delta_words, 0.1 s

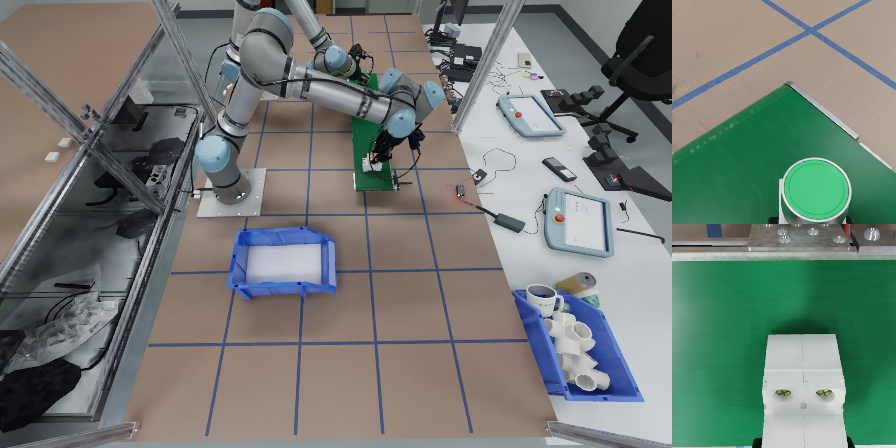R 139 784 755, -50 87 -1, 1 0 -100, 37. L 131 817 1320, 46 69 56, 77 0 -64, 30. Camera 914, -1 87 50, 100 1 0

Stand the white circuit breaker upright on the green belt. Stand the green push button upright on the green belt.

R right 1 open 39 L right 1 up 2 tipaway 0 open 40
